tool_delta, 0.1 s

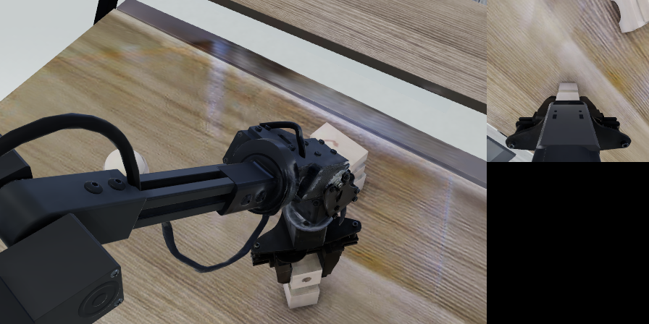R 57 532 274, 1 100 0, 97 -1 22, 29. Camera 593, 0 80 60, 100 0 0

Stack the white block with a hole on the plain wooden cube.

R498500501502500502471
